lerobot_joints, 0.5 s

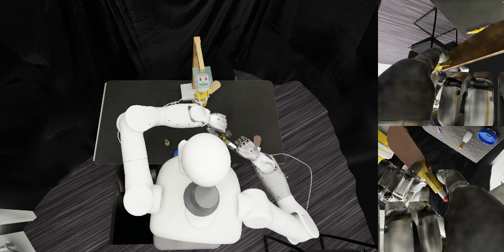R joints -29 -59 91 118 -139 -48 31, 316 -135 234, 53 74 -40, -25 -32 -91, 29, tips -42 -82 200, -38 -117 199, -17 -80 100, 3 -81 93, 21 -87 83. L joints 103 -17 -33 90 -88 -19 25, 344 -124 221, -22 -35 -91, 21 -93 30, 5, tips -29 95 191, -30 108 193, -13 80 100, 8 81 93, 26 87 83. Camera 1 43 1275, 35 2 -94, 9 -100 1
{"right_j1.pos": -29.0, "right_j2.pos": -58.7, "right_j3.pos": 91.4, "right_j4.pos": 118.3, "right_j5.pos": -138.6, "right_j6.pos": -47.7, "right_j7.pos": 30.7, "right_grip.pos": 31, "right_thumb_x.pos": -41.9, "right_thumb_y.pos": -81.5, "right_thumb_z.pos": 199.8, "right_index_x.pos": -38.1, "right_index_y.pos": -116.9, "right_index_z.pos": 199.4, "right_middle_x.pos": -17.1, "right_middle_y.pos": -79.9, "right_middle_z.pos": 99.7, "right_ring_x.pos": 3.0, "right_ring_y.pos": -81.3, "right_ring_z.pos": 93.4, "right_little_x.pos": 21.4, "right_little_y.pos": -86.8, "right_little_z.pos": 82.8, "left_j1.pos": 103.0, "left_j2.pos": -17.2, "left_j3.pos": -33.1, "left_j4.pos": 90.2, "left_j5.pos": -87.8, "left_j6.pos": -19.0, "left_j7.pos": 24.5, "left_grip.pos": 6, "left_thumb_x.pos": -29.0, "left_thumb_y.pos": 95.4, "left_thumb_z.pos": 191.5, "left_index_x.pos": -29.7, "left_index_y.pos": 108.5, "left_index_z.pos": 192.9, "left_middle_x.pos": -12.5, "left_middle_y.pos": 79.8, "left_middle_z.pos": 100.3, "left_ring_x.pos": 7.6, "left_ring_y.pos": 81.1, "left_ring_z.pos": 93.5, "left_little_x.pos": 25.6, "left_little_y.pos": 87.0, "left_little_z.pos": 82.5}

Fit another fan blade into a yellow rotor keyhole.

{"right_j1.pos": -35.4, "right_j2.pos": -62.9, "right_j3.pos": 95.8, "right_j4.pos": 119.4, "right_j5.pos": -136.7, "right_j6.pos": -51.3, "right_j7.pos": 29.0, "right_grip.pos": 35, "right_thumb_x.pos": -41.5, "right_thumb_y.pos": -82.4, "right_thumb_z.pos": 199.5, "right_index_x.pos": -37.8, "right_index_y.pos": -116.2, "right_index_z.pos": 199.2, "right_middle_x.pos": -17.1, "right_middle_y.pos": -79.9, "right_middle_z.pos": 99.7, "right_ring_x.pos": 3.0, "right_ring_y.pos": -81.3, "right_ring_z.pos": 93.4, "right_little_x.pos": 21.4, "right_little_y.pos": -86.8, "right_little_z.pos": 82.8, "left_j1.pos": 103.0, "left_j2.pos": -17.2, "left_j3.pos": -33.1, "left_j4.pos": 90.2, "left_j5.pos": -87.8, "left_j6.pos": -19.0, "left_j7.pos": 24.5, "left_grip.pos": 0, "left_thumb_x.pos": -29.2, "left_thumb_y.pos": 95.2, "left_thumb_z.pos": 191.7, "left_index_x.pos": -29.7, "left_index_y.pos": 108.5, "left_index_z.pos": 192.9, "left_middle_x.pos": -12.5, "left_middle_y.pos": 79.8, "left_middle_z.pos": 100.3, "left_ring_x.pos": 7.5, "left_ring_y.pos": 81.2, "left_ring_z.pos": 93.4, "left_little_x.pos": 25.6, "left_little_y.pos": 87.1, "left_little_z.pos": 82.5}
